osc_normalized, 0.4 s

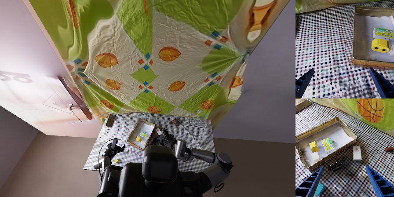R 382 -90 251, 59 40 -70, 58 -81 3, 79. L 337 312 125, 78 -21 -59, -24 -97 2, 101. Camera -62 17 1338, 63 4 -78, 7 -100 1

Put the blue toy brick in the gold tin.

[-0.021, -0.106, 0.072, 0.003, -0.006, -0.033, -0.58, 0.000, 0.000, 0.000, 0.000, 0.000, 0.000, -1.00]
